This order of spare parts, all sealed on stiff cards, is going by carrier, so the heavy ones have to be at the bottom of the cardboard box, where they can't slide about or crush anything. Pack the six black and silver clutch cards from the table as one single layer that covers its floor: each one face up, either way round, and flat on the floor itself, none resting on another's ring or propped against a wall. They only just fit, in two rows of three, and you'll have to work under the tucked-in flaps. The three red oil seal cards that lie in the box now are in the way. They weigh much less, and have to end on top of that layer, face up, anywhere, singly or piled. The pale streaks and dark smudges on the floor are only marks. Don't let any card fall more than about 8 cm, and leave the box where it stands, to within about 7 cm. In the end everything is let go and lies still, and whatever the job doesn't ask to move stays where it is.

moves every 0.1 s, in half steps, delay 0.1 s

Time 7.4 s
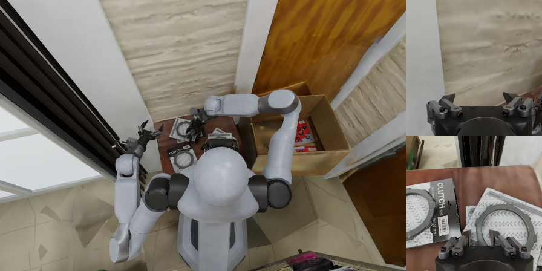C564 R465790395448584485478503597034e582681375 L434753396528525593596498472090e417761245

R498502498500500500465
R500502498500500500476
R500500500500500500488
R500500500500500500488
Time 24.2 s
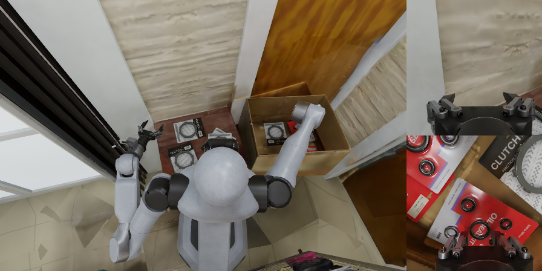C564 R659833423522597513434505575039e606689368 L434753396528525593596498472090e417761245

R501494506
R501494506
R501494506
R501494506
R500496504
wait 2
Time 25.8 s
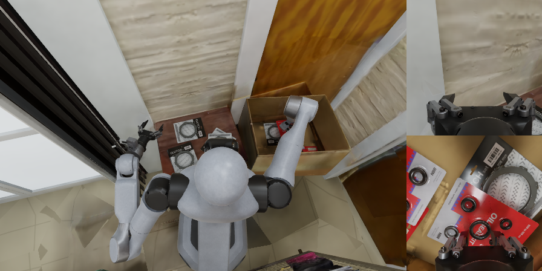C564 R636834424524596513440504580039e596682371 L434753396528525593596498472090e417761245

R433506494500506500490
R455504495
R463506494498502502490e502496498
R467506496500504502490e508496497
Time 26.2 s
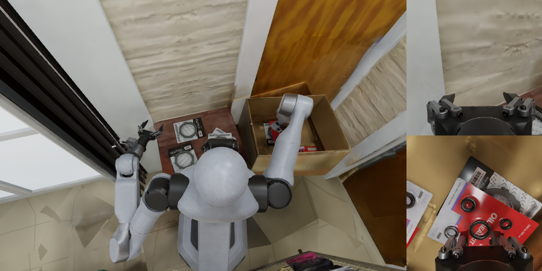C564 R626834423525596512443504582039e591680372 L434753396528525593596498472090e417761245

R465506496
R473504495
R481508496
R486512498
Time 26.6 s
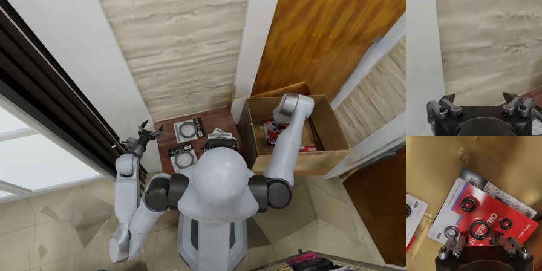C564 R620835423524596512444504583039e592680372 L434753396528525593596498472090e417761245

R488516497e512512499
R492518497e516514498
R496518498
R500518496
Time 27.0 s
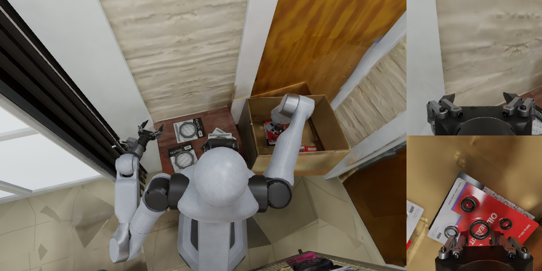C564 R618837423524596512444504582039e592681372 L434753396528525593596498472090e417761245

R500512498
R500506500
hold
R500504498
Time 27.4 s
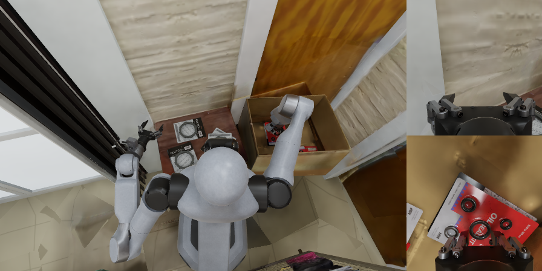C564 R618839423524596512444504582039e593683372 L434753396528525593596498472090e417761245

R500504498
hold
hold
hold
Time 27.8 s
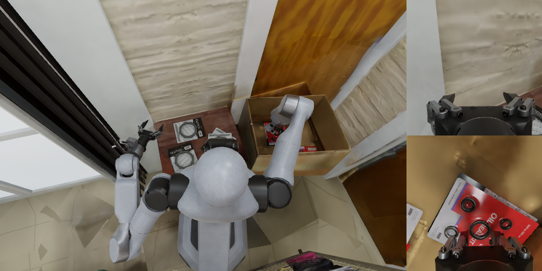C564 R618839423524596512444504583039e593683372 L434753396528525593596498472090e417761245

R500500500500502500516
R500498500500502500516
R500498498500500500514
R500498498500500500505
R500472498
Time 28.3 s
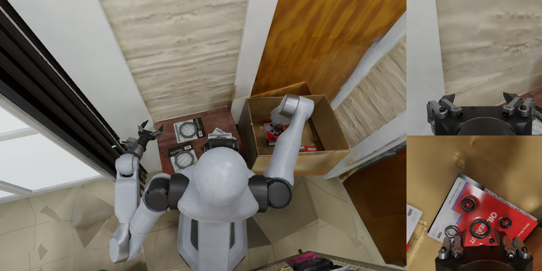C564 R618839423524596512444504583053e593682372 L434753396528525593596498472090e417761245

R500444500
R498412500e513426470
R495394495e511414460
R485384494
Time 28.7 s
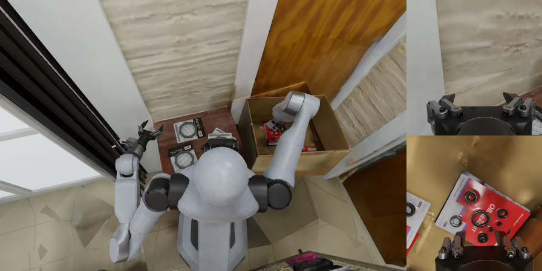C564 R619827423524596512444504583054e594672368 L434753396528525593596498472090e417761245

R481384490
R474386485
R468386484
R460388483
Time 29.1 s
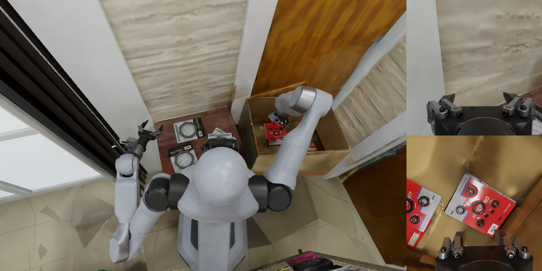C564 R615803421524596512445503583054e593654358 L434753396528525593596498472090e417761245

R455390481e494426434
R443396481e494434434
R433402482
R423416481
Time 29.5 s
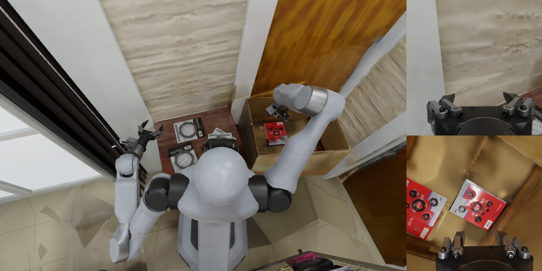C564 R605782417524596512445504583054e591640346 L434753396528525593596498472090e417761245

R417426480
R421446481e496474464
R430462486e509488475
R430476486
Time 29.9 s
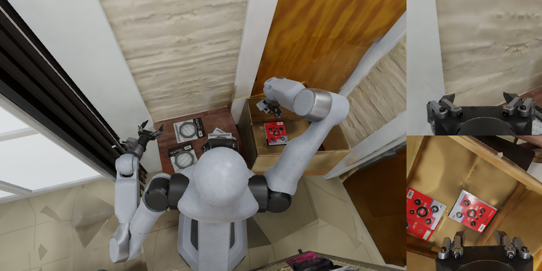C564 R590769414524596512445504583054e586632338 L434753396528525593596498472090e417761245

R428480487498500504500
R428486487497502506500e506502499
R430490488495502509500e519508504
R426498489493502511500
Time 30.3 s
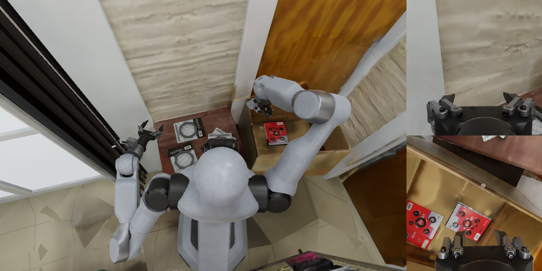C564 R576765411521597510446503584054e587631336 L434753396528525593596498472090e417761245

R426500491493504511500
R428502491493504513500e508514517
R428504491493504513500e516518518
R428508491494504515500
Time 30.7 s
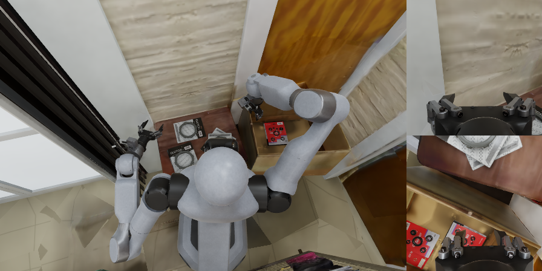C564 R561764409513599505448503585054e588633339 L434753396528525593596498472090e417761245

R426510491494504515500
R430510490493506513500
R430512488492506513500
R428514489492504515500e512528529
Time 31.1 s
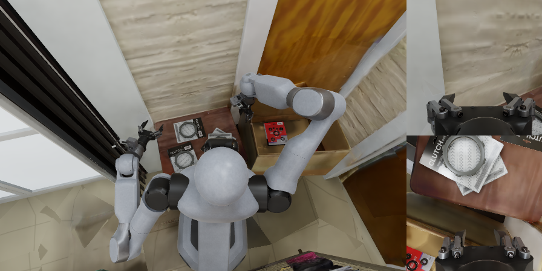C564 R546766407503600500451501587054e588636343 L434753396528525593596498472090e417761245

R430516490492504515500e516532530
R428516489492506515500
R428516489492506515500
R428518491492504515500
